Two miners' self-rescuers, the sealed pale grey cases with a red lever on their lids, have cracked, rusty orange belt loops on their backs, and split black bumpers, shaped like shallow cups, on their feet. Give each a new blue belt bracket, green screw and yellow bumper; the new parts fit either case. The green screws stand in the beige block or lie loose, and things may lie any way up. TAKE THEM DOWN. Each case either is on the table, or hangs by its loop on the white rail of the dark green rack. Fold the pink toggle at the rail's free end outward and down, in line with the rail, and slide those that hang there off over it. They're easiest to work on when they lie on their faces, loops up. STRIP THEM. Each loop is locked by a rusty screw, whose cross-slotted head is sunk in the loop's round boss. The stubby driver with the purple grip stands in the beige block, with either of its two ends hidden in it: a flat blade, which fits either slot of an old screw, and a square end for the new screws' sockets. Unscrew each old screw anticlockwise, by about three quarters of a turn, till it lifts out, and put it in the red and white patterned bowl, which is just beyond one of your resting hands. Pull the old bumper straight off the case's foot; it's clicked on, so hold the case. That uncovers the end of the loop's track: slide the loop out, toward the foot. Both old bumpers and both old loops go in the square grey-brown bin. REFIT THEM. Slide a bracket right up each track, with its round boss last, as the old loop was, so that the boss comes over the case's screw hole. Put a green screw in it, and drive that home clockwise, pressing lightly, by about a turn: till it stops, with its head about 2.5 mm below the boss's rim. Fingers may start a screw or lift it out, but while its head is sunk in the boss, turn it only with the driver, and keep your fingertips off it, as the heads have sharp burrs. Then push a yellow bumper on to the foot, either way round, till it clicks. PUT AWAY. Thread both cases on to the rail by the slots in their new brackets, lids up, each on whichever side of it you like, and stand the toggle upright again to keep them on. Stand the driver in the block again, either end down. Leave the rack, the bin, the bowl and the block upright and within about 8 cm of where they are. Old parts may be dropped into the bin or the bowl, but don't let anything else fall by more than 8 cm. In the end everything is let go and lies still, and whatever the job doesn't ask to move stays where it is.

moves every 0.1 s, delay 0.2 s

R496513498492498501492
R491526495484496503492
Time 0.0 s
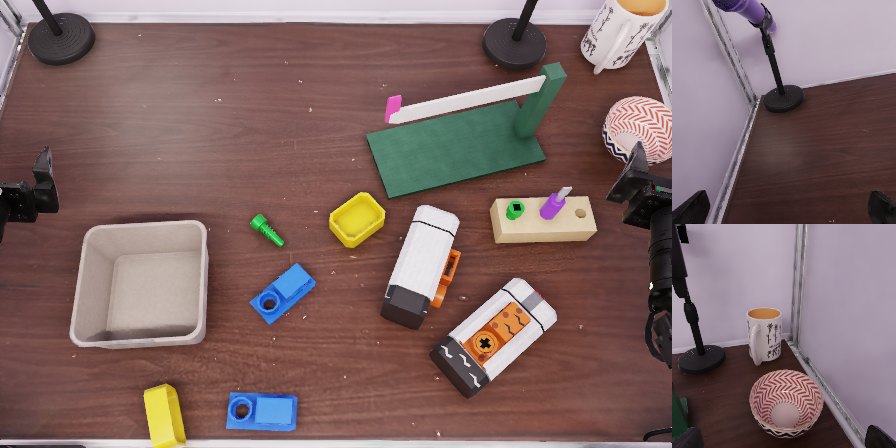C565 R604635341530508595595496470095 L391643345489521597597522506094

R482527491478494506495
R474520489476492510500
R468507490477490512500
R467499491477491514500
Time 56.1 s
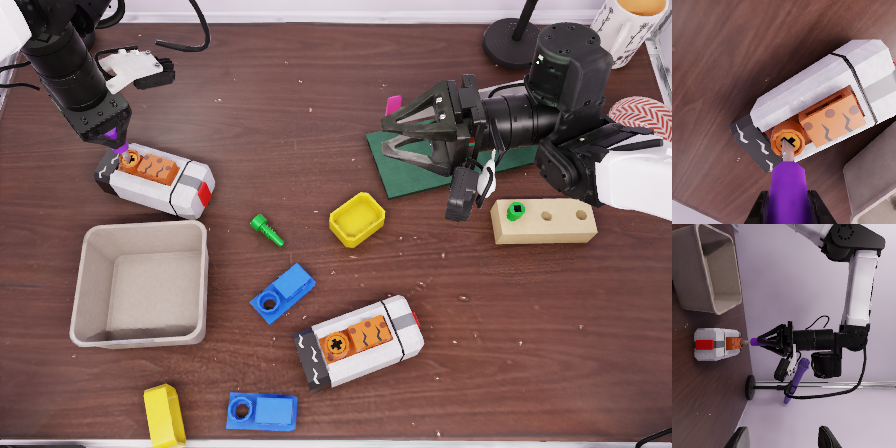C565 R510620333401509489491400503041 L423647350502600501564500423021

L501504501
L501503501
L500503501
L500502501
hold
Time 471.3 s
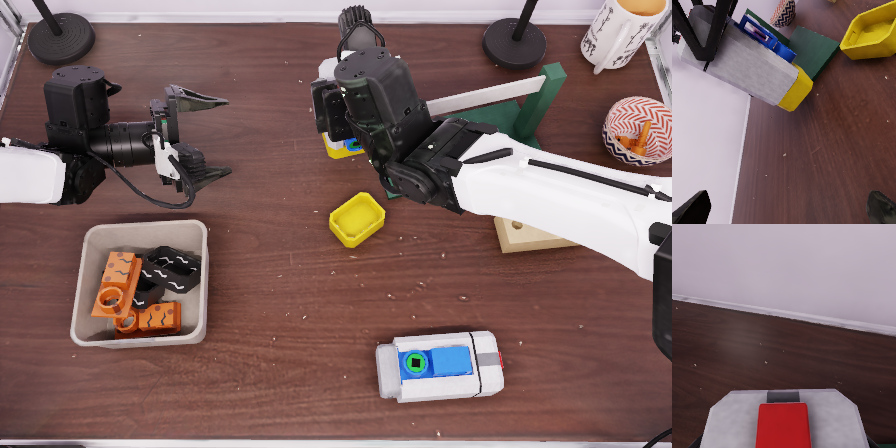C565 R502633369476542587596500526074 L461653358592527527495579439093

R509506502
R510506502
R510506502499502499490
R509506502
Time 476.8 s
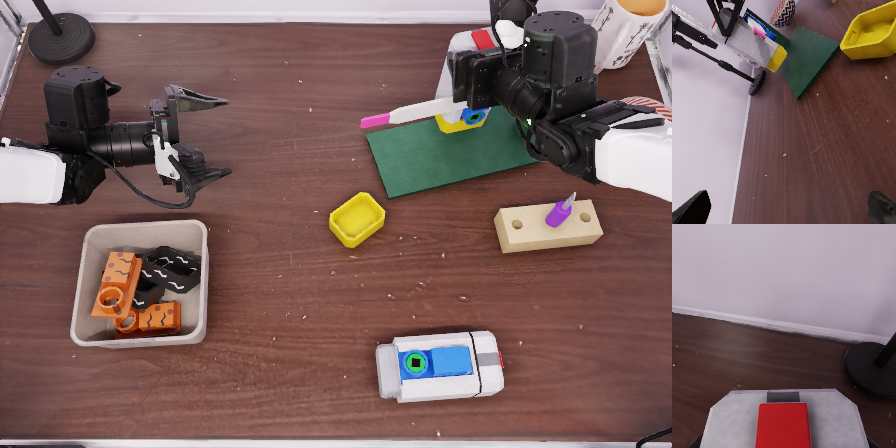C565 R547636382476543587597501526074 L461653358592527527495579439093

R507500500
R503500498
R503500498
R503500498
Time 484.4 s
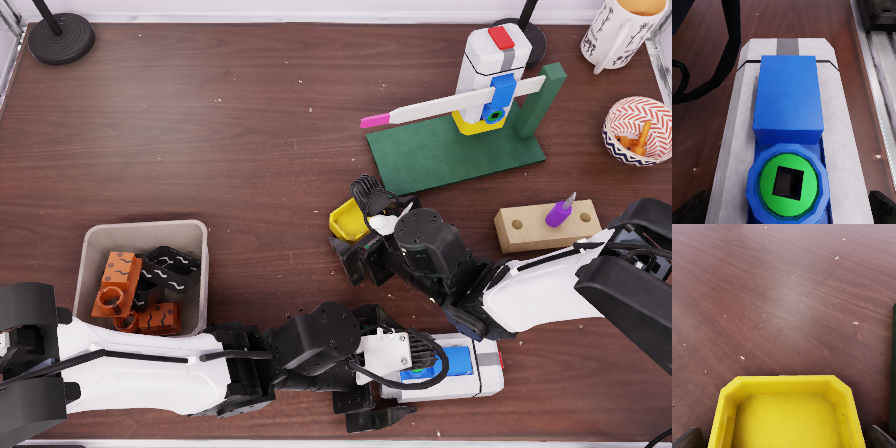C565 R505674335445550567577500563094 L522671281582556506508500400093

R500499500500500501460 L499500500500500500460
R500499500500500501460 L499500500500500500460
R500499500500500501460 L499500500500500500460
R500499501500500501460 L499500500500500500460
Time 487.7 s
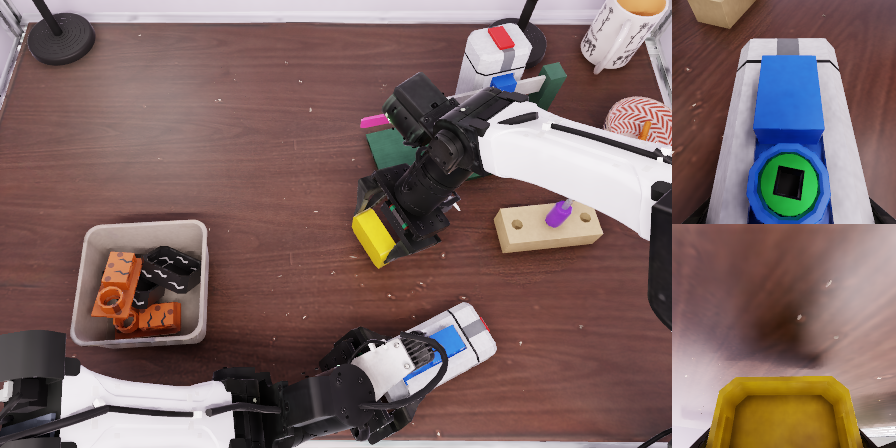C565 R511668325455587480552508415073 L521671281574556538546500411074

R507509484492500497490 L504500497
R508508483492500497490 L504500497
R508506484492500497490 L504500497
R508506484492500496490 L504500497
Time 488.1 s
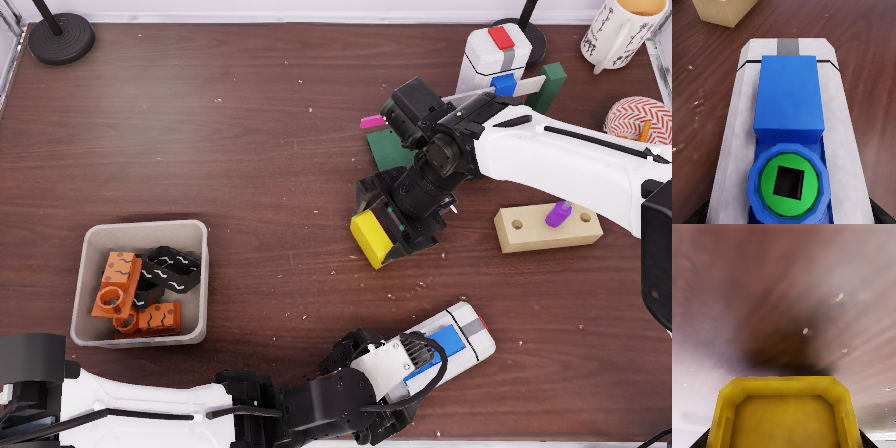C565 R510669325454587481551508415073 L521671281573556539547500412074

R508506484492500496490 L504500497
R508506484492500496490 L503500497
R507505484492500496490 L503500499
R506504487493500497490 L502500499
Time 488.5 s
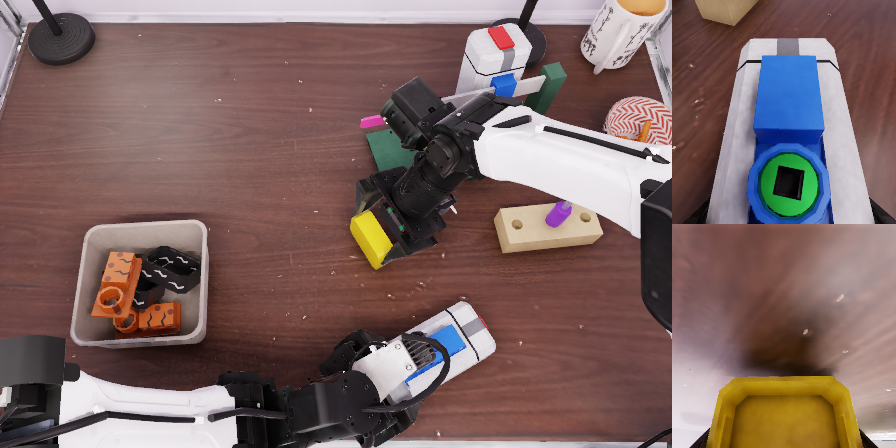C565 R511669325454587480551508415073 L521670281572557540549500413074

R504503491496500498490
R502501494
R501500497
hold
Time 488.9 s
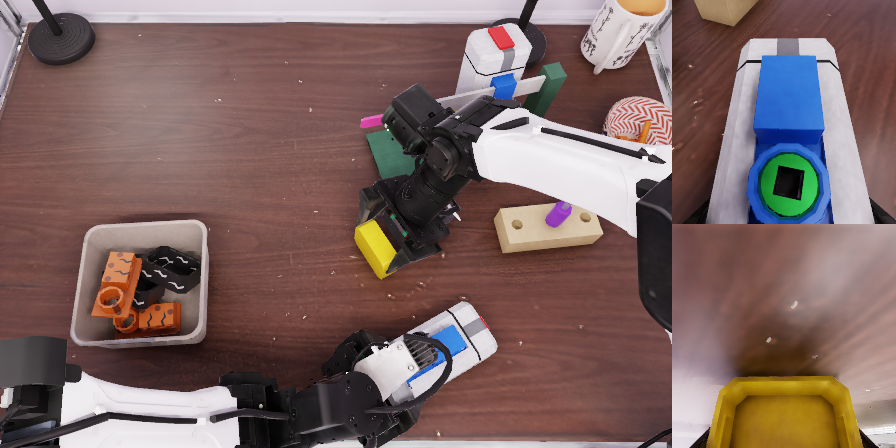C565 R512671322456586475551502414073 L522670281572557540549500413074

hold
hold
hold
R501500501501500499523 L501500499500501500522
R501499501501500499523 L501500499500501500522
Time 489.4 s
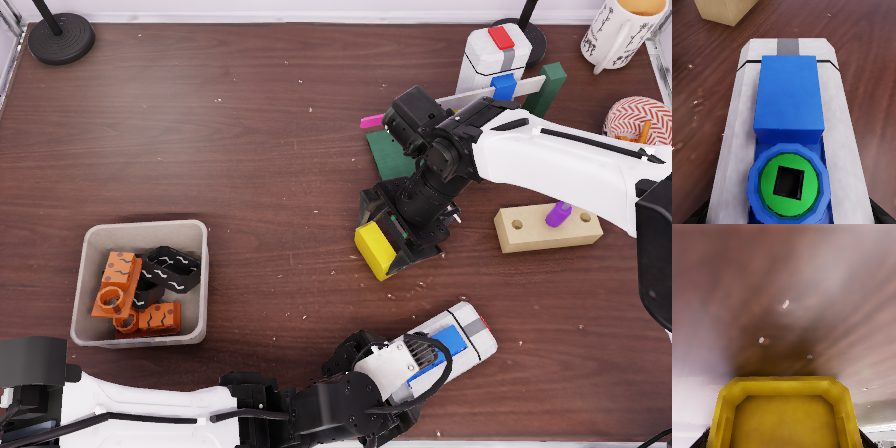C565 R512671321456586475551501414073 L522670281572557540549500413074

R502500500500500499521 L500500500500501500520
R501497501 L498501502
R503493502500500500500 L493499502
R506489500499499499500 L489497501501498502500
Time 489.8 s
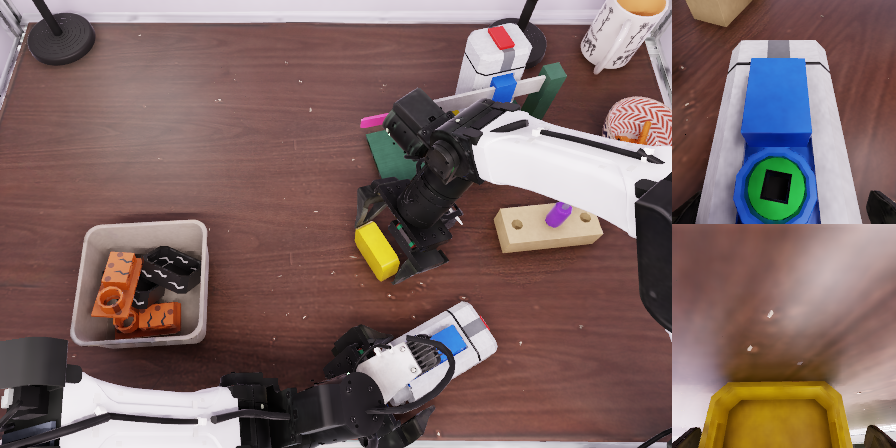C565 R513671321457587474551500414094 L523670280573557538547498412093

R511479502 L480491496
R514468506 L471486491501499502500
R516458512503499502500 L465478490501500502500
R516448516506499504500 L466470494501501500500
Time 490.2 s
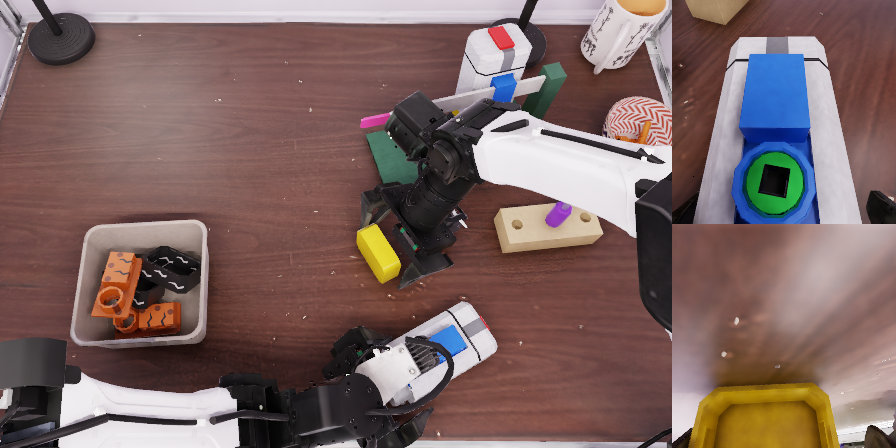C565 R516671318461587470551493414094 L520671278573558537546499411093

R523447501508499506500 L472465518502501498500
R531451484509499506500 L474467538502503497500
R542466464508499505500 L476476563504501496500
R546480456508499505500 L475483579505500495500
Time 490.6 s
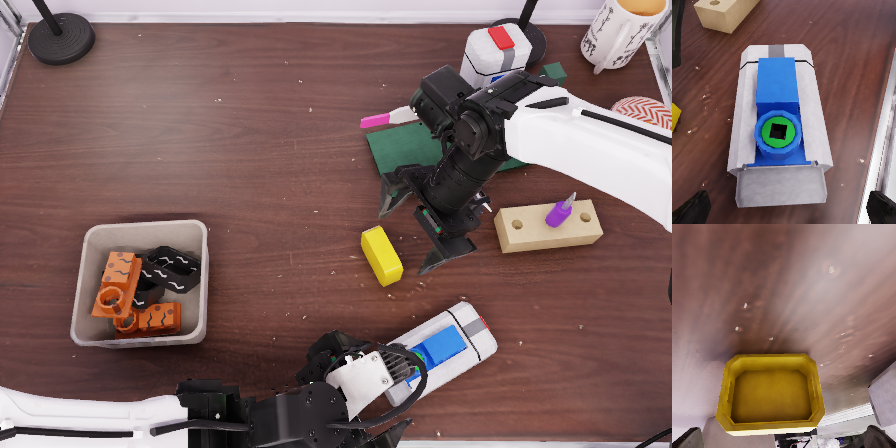C565 R524660319458587473550497413094 L514660278576555535543498410093

R545500456507499504500 L476499576506499495500
R542514460506499503500 L478509571506500494500
R531516471504499503500 L481520553503499498500
R522513481503499502500 L481527538501498502500
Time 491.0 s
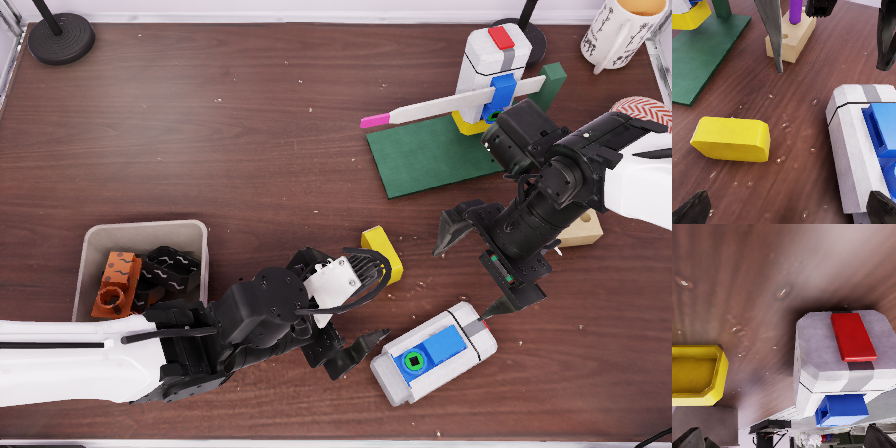C565 R541657299458587473549497413094 L506656306576549543549499413093

R508504497505499503500 L488515517
R501499505505499503500 L495502507
R497496509506499504500 L497498503
R497496509505499503500 L497498503
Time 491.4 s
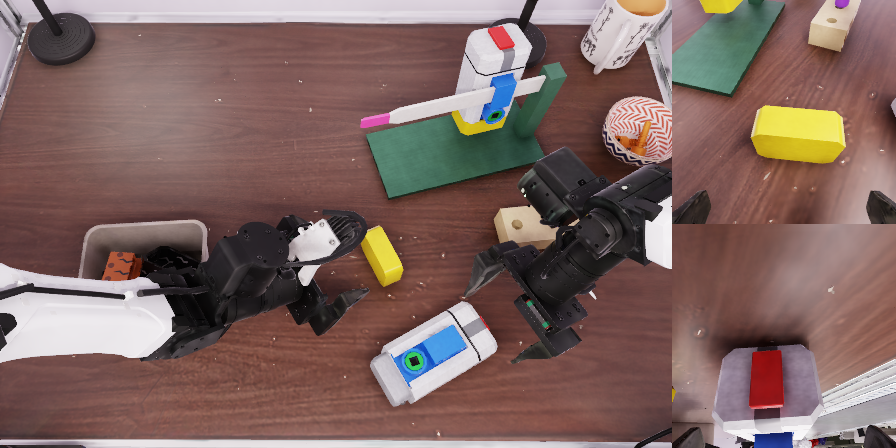C565 R547662293459587473548496412094 L502664315574551544551500414093

R497496508505498503500 L496499503
R497496508504498503500 L496500504
R498496507504499502500 L496500503
R498496506503499502500 L496501501
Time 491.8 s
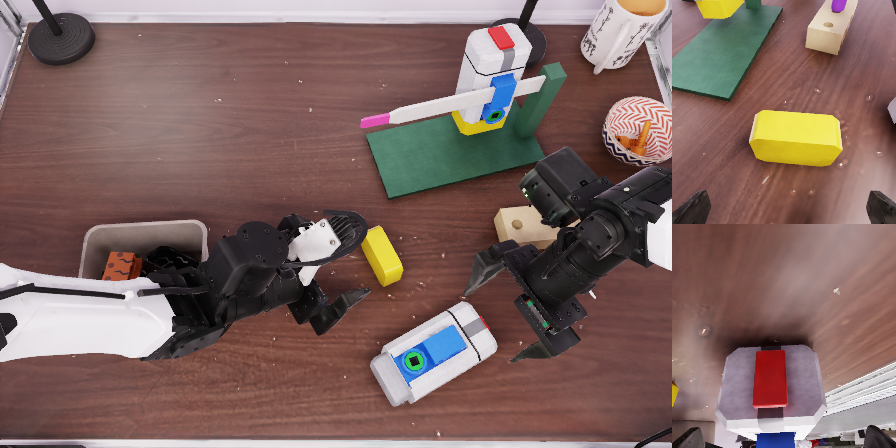C565 R547661293458587474549498413094 L503663315575550544550500413093

R497496504 L496502501
R498497503 L496502500
R498498503 L498501499
R498498503
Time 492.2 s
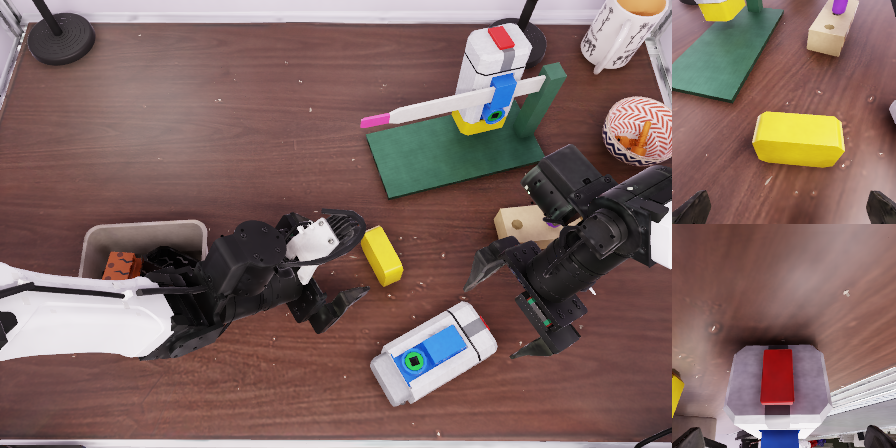C565 R547661294457587476550500413094 L502663315575549544550501414093

R498498503
R498498502
hold
hold
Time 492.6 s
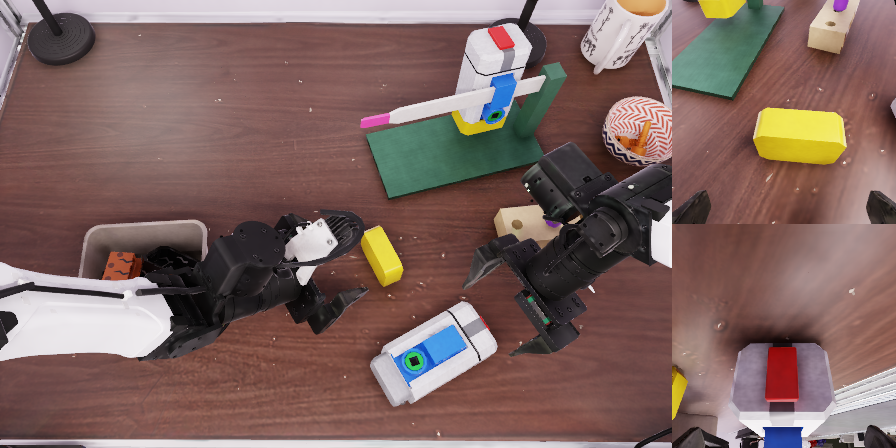C565 R546660295457587477550501413094 L502664315575550544550500414093

hold
R497503501500501500500 L504500499500503499500
R493505502501501501500 L508502498500506499500
R488513502502502502500 L515505501500508499500
R484520500502502502500 L521509505500510499500
R484529494 L527513511500507499500
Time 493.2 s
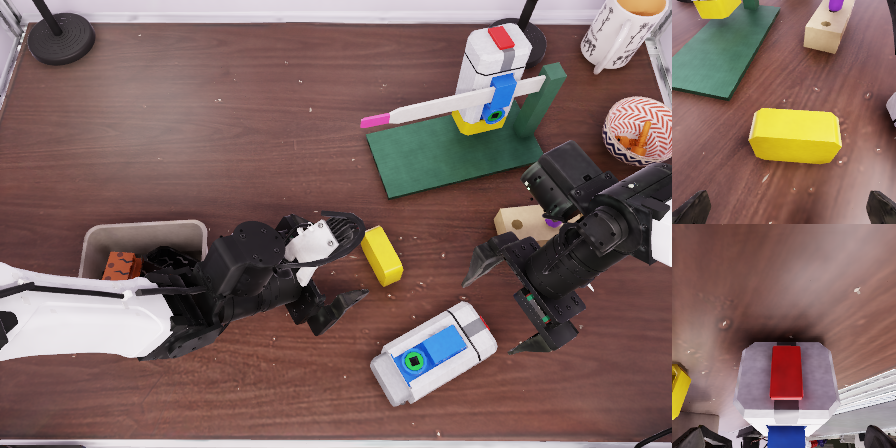C565 R545660297455587479549504413094 L503664314576550541547500412093

R485536487497502499500 L531513513501505499500
R489535485495501498500 L529511512
R490534485496500498500 L527509511
R494530486496500497500 L520505508
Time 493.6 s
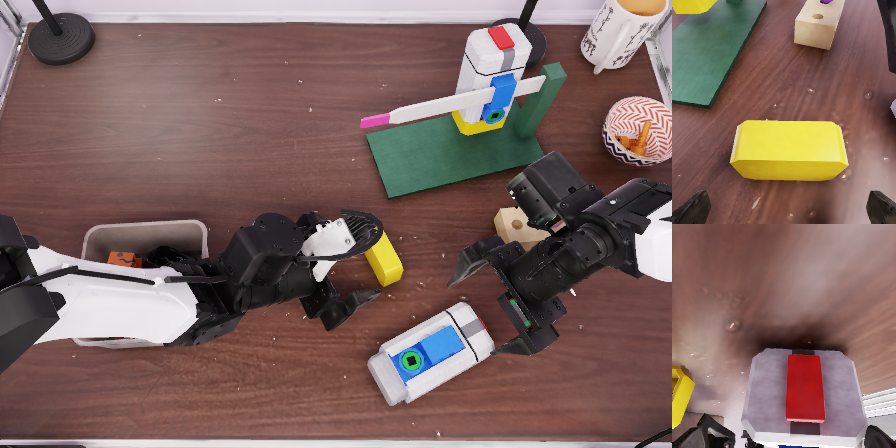C565 R541665295454586480548506413094 L509669318578551537543500410093

R499520487496500497500 L516503505
R501513490497501497500 L512501502
R503512490497501497500 L511499502
R504512490496501497500 L510499501
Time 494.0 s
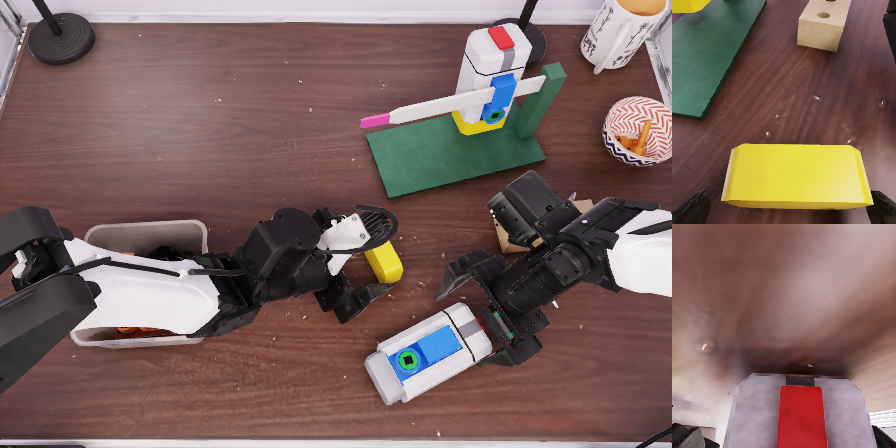C565 R539670294454586479549505413094 L512671320578550537543500410093

R505512489496500496500 L510499501
R505512489496500496500 L509500500
R505512489496500496500 L509500500
R505511490496500497500 L508500500
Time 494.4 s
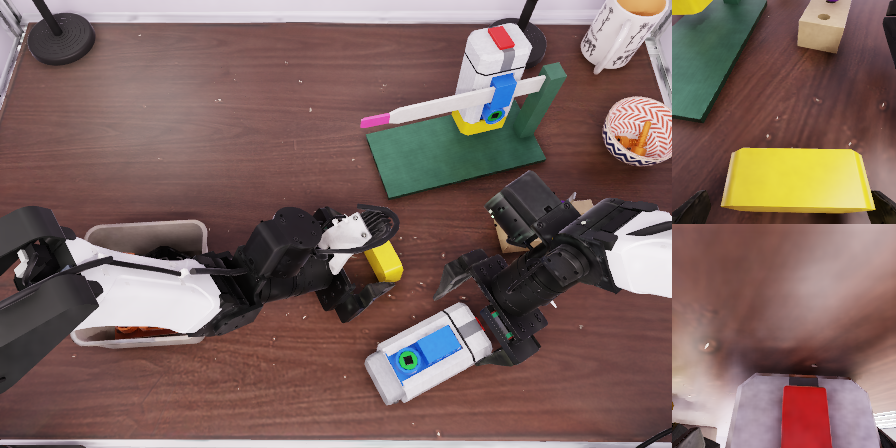C565 R538670294454586479549505413094 L513671320578550537543500410093

R503507494498501498500 L505499498
R501502498 L503499498
L501499499
hold
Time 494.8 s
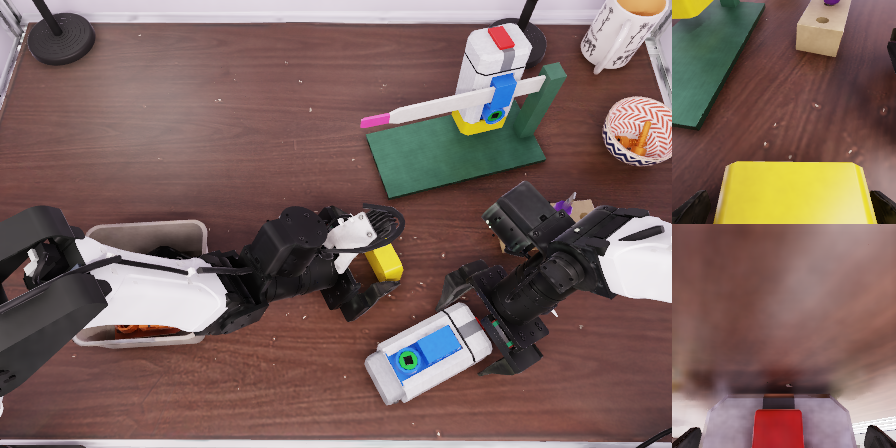C565 R540673291457587476549500413094 L514671320579549537542500409093

hold
hold
R500499501500500500460 L500500500500499500460
R500499501500500500460 L500500500500499500460
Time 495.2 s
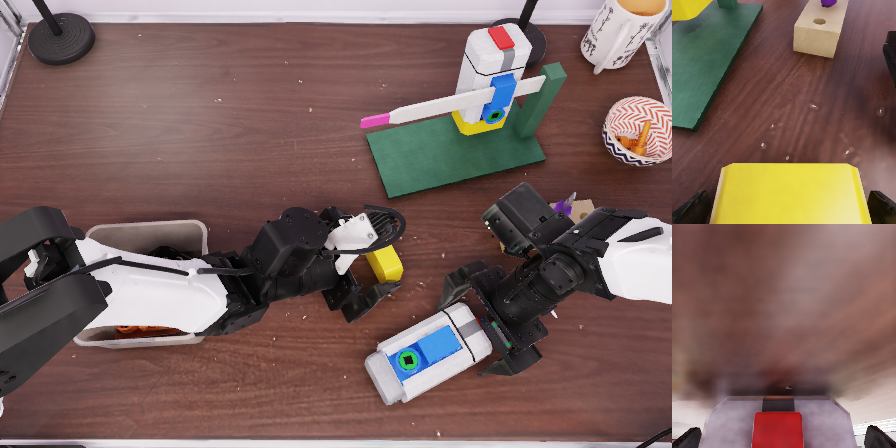C565 R540674291457587476549500413094 L514671320579549537542500409093

R500499500500500500460 L500500500500499500460
R500499500500499500460 L500500501500499500460
R500499500500499500460 L499500501500499500460
R500499500500500500460 L499500501500499500460
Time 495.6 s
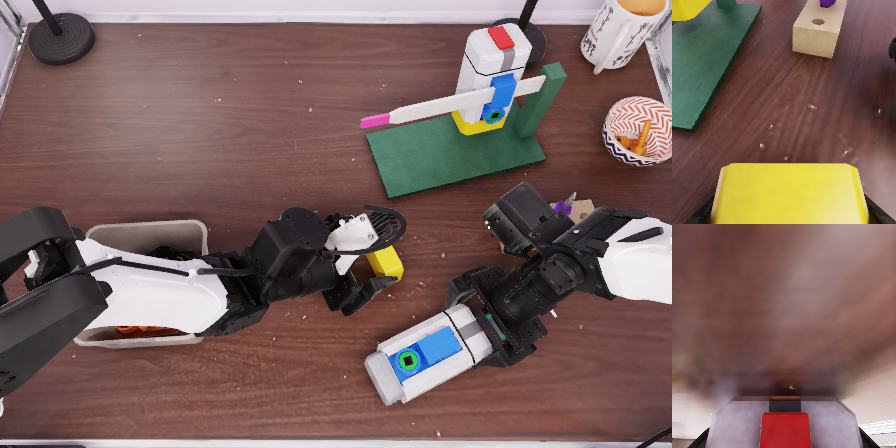C565 R540674291456587477549501413074 L515671320579549537542500409073

hold
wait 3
L497499500498499502490
L495498498497499504490
L493483495496499505490
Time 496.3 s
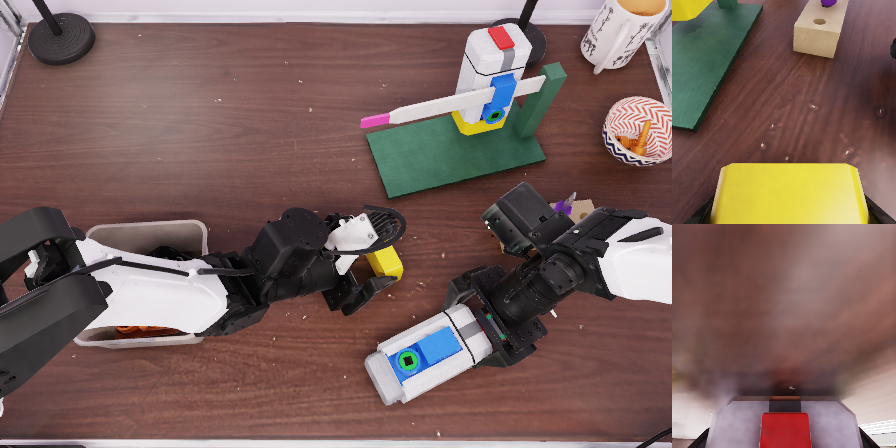C565 R540674291456587477549501413074 L515671320579549537542500409073

L490469492496498506490
L488446483497495504490
L490424476500494500490
L489431457501492496490
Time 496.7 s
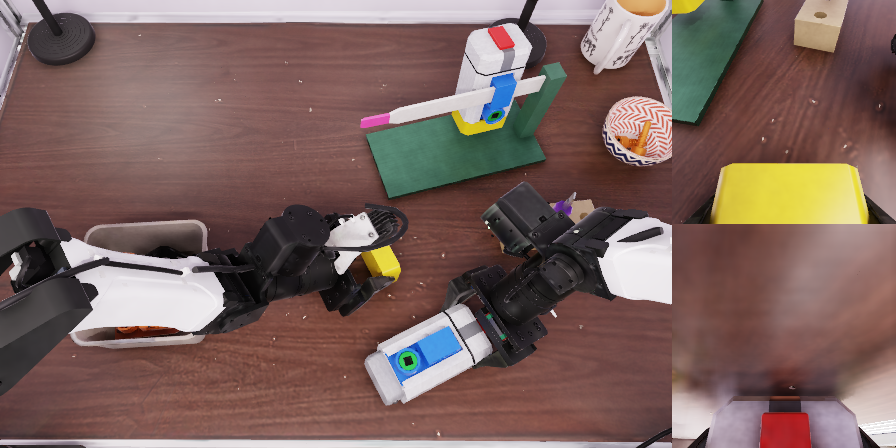C565 R540674291456587477549501413074 L513667318576554537543500410073

L484450442501490495490
L478482427498491497490
L475500422497491498490
L480509431498492496490
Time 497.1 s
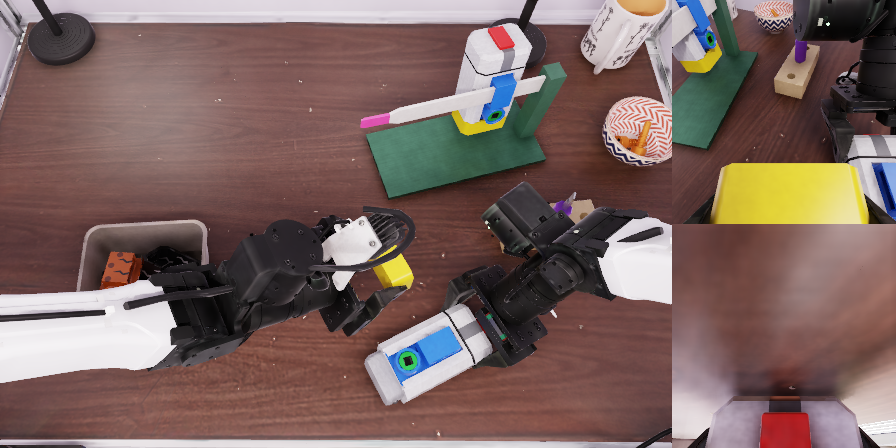C565 R540674291456587477548501413074 L513646300579546540545501411073

L485509442499493491490
L491520461500494491490
L493533474500495492490
L496539489500496496490
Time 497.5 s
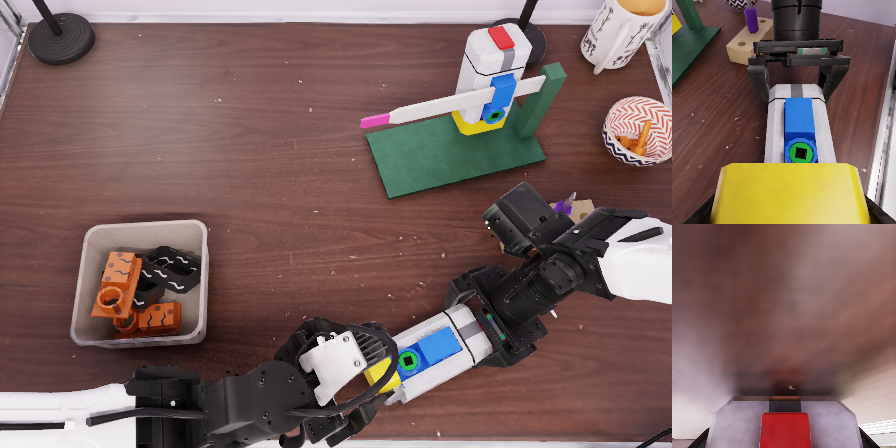C565 R540674291456587477548501413074 L509652275579547539544500410073

L496541497499497500490
L498528504499497500490
L501518508499497499490
L501513508499497499490
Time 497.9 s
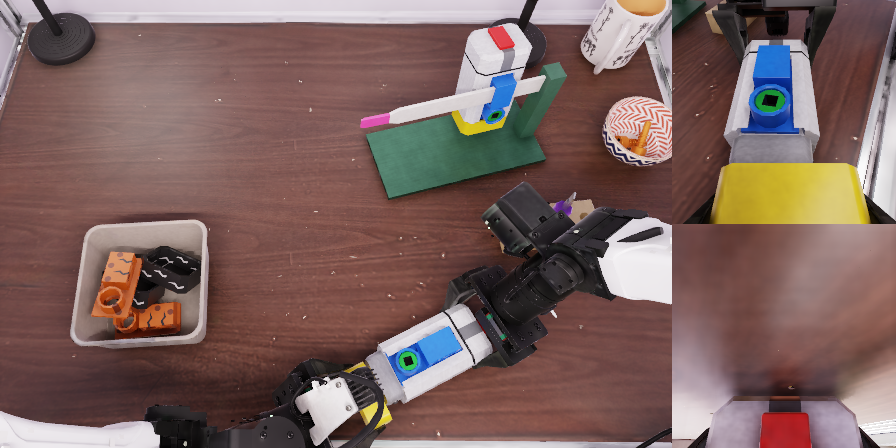C565 R540674291456587477548501412074 L509666271578548540545500411073

L501510509499497500490
L501503508
L502498507499498498490
L502496507500498498490
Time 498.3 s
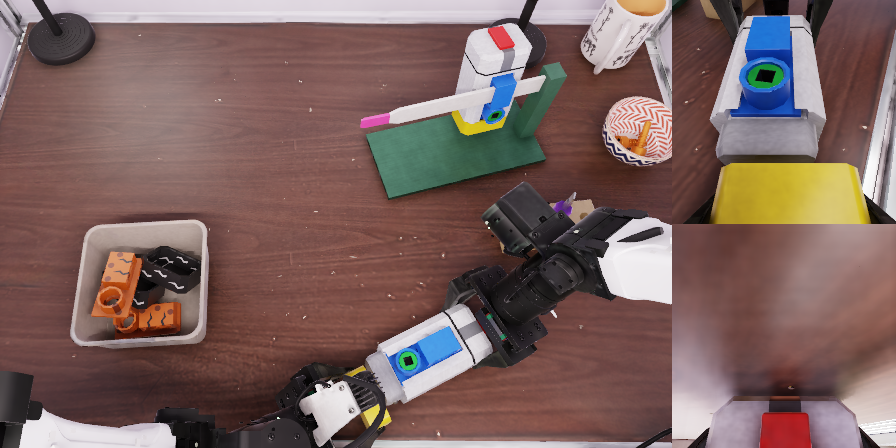C565 R540674291456587477548501412074 L509671272578549540545501411073

L501497507
L501498507
L500498507
L500498506
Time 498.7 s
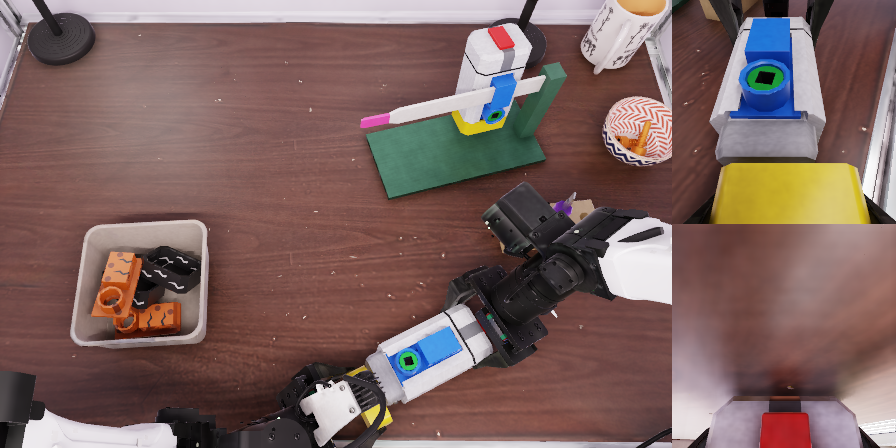C565 R540673291457587477548501412074 L509670272578548540545501411073

L500499504
hold
hold
hold
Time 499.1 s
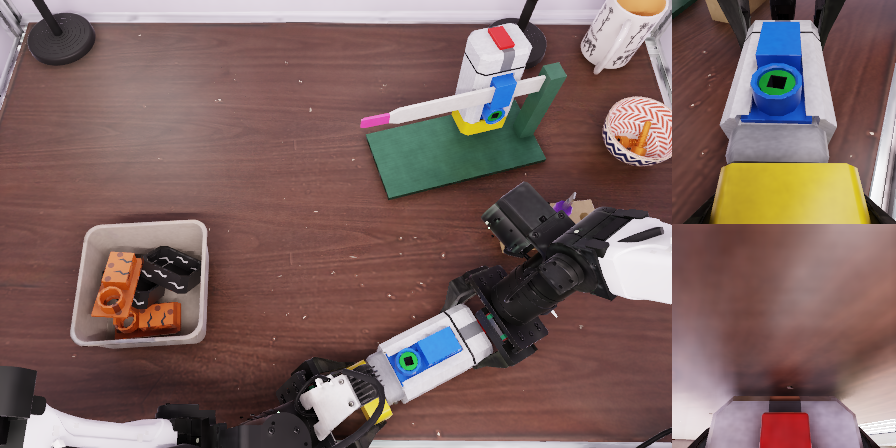C565 R540673291457587477548500412074 L509670273578548541546500411073

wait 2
L499501499499500501490
L498502499
L496502500498501502490
L493503501498502503490
L493503502498502503490
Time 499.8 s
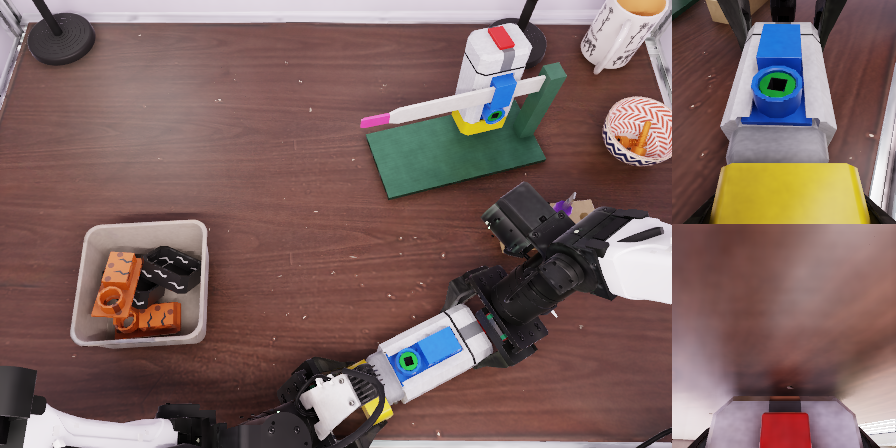C565 R540673291457587477548500412075 L509670273578548541547500411073

L492502501499502503490
L493502498499502503490
L493501496499502503490
L493502496500502503490
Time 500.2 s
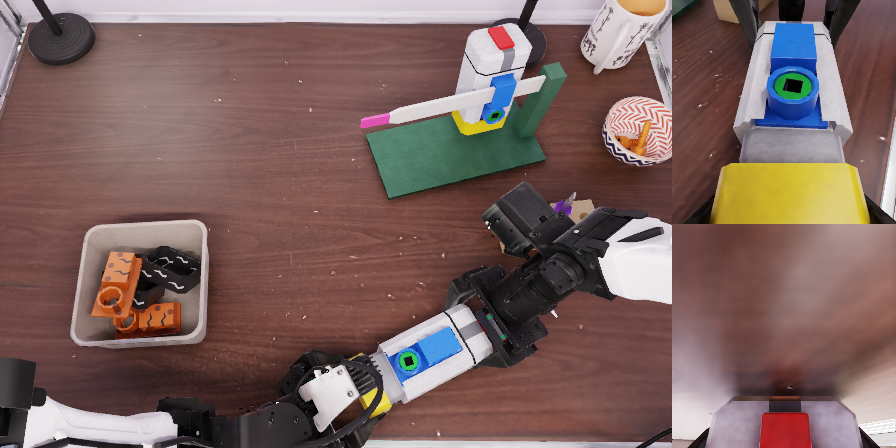C565 R540673291457587477548500412075 L509670275577548541548499412073

L493501496500502502490
L494500496500502502490
L494500496500502502490
L494500496500502502490
L495500497
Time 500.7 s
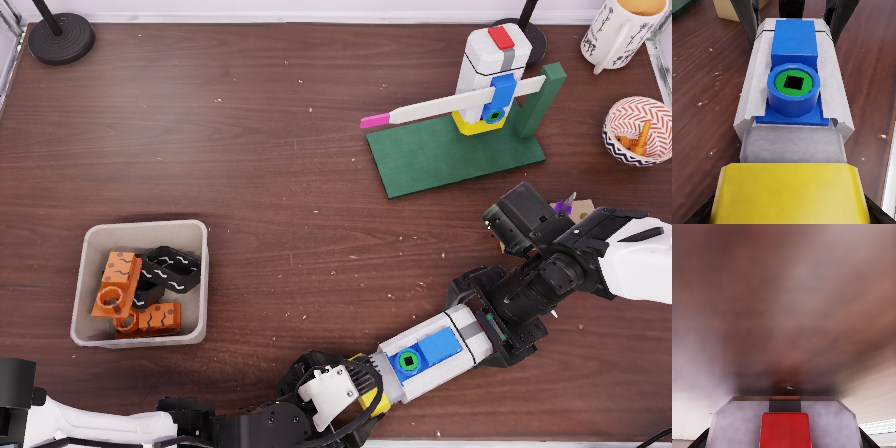C565 R540673291457587477548500412075 L508671275577549541547500412073

L497499498
hold
hold
hold
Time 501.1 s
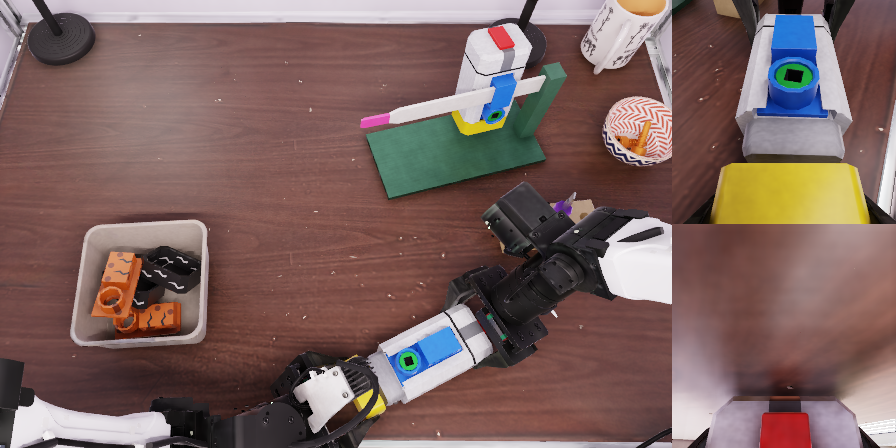C565 R540673291457587477548500412074 L507670275577550540547499412073

hold
hold
hold
L501500500
L502500500
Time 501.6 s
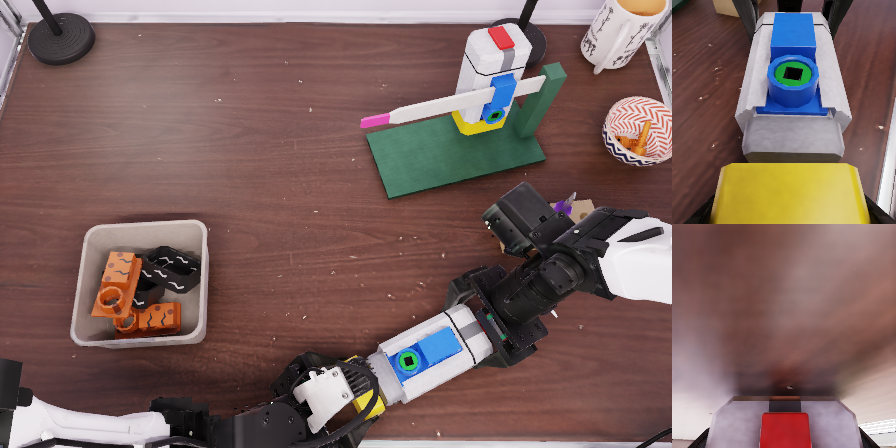C565 R540673291457587477548500412074 L507671275576550540546500411073

L503499501
L505498501
R499499501 L508498502500500499490
L511497502
R497500501 L514497504
R494500501500502501490 L516498504
R488501496 L519501507
R483503492 L521504509
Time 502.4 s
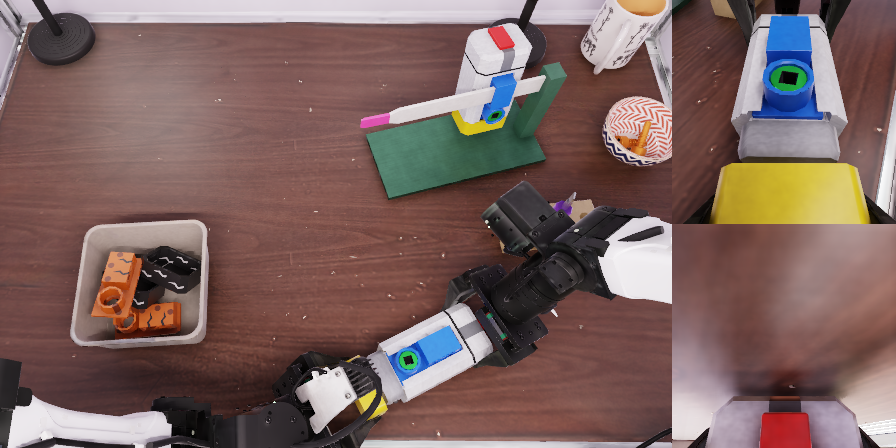C565 R540673291457587477548501412074 L509669275577549540546500411073

R485503490499500501490 L526502512
R490503491499498501490 L530496513500499497490
R498502495498498502490 L525494509500499496490
R504500498497499503490 L519493506501499495490
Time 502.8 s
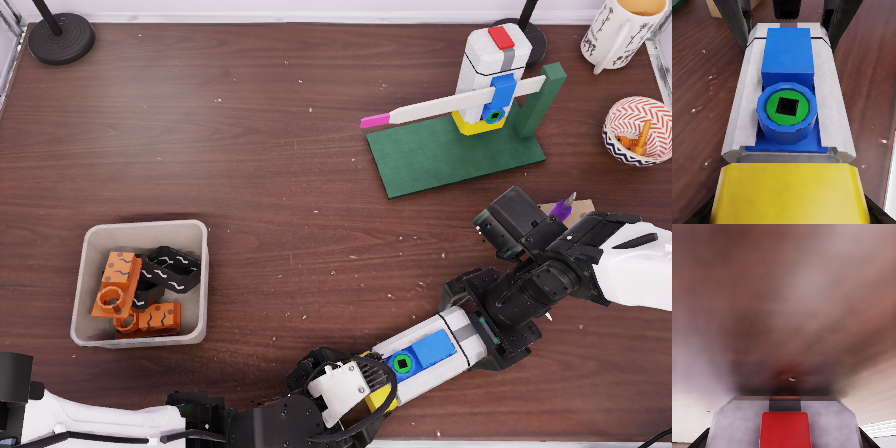C565 R538674291459589479548501412075 L512670276576551540546501411073

R502500498497500504490 L512495502500499495490
R500500498497500504490 L504498498500500495490
R498500496497500504490 L503498498500500495490
R498500496497500504490 L503498499500499496490
